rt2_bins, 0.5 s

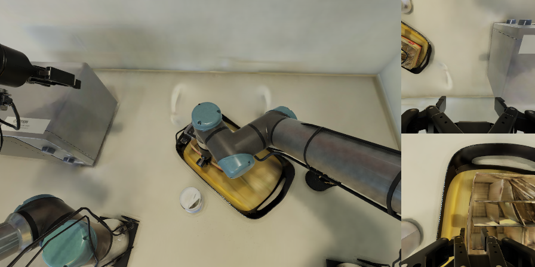R 343 71 64, 0 0 -100, 89 -46 0, 32. L 373 450 418, 45 -1 -89, 1 100 -1, 87. Camera 87 1 781, 44 16 -88, 16 -98 -10

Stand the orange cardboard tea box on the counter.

0 128 128 128 127 129 128 255 128 128 128 128 128 128 0
